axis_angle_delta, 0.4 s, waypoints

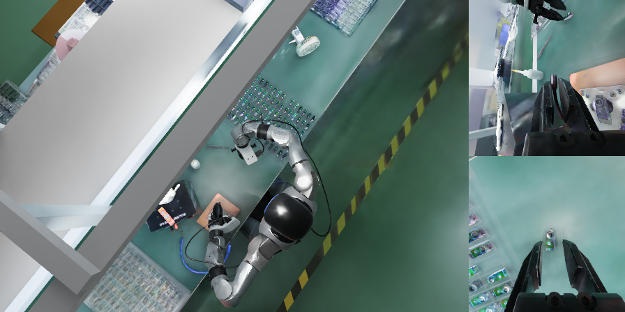R 257 -125 27, -35 17 -92, 44 90 0, 25. L 223 115 113, 53 -73 -43, -62 1 -78, 8. Camera 164 82 1460, 9 -12 -99, -80 -60 0

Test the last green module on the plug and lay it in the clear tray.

right position: 0.0 -0.4 -1.2; rotation: -0.81 -0.11 -0.58 1.5; gripper: 2.5
left position: 0.0 0.0 0.0; gripper: 0.0
